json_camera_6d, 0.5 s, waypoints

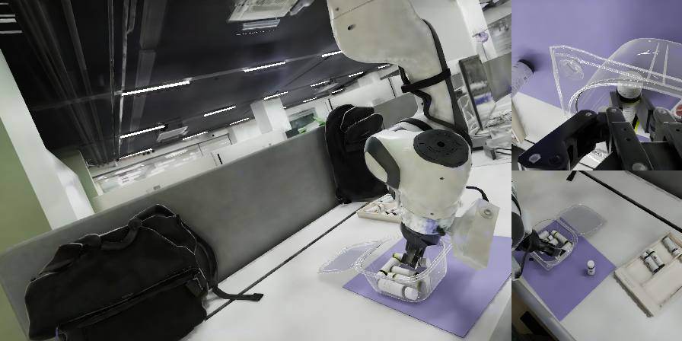R 371 206 592, 29 71 65, -62 65 -44, 22. Camera 388, -37 -93 -6
{"arm": {"position": [0.371, 0.206, 0.592], "rotation": [0.734, 0.270, -0.623, -0.615, 0.653, -0.442], "gripper": 0.022}}

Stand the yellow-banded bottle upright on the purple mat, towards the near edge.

{"arm": {"position": [0.374, 0.114, 0.574], "rotation": [0.714, 0.198, -0.671, -0.452, 0.863, -0.227], "gripper": 0.000}}
